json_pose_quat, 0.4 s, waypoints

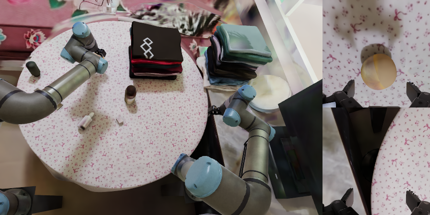R 357 -579 157, 0 0 -100, 31 95 0, 87. L 832 112 79, 31 -13 -94, 39 92 0, 87. Camera -8 2 1128, 39 -24 -89, -10 -97 21
{"right": {"position": [0.357, -0.579, 0.157], "rotation": [0.001, 0.158, 0.987, -0.002], "gripper": 0.087}, "left": {"position": [0.832, 0.112, 0.079], "rotation": [0.169, 0.194, 0.966, -0.035], "gripper": 0.087}}

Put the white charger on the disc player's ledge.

{"right": {"position": [0.452, -0.460, 0.124], "rotation": [0.050, 0.034, 0.998, -0.019], "gripper": 0.088}, "left": {"position": [0.832, 0.112, 0.078], "rotation": [0.168, 0.194, 0.966, -0.035], "gripper": 0.088}}
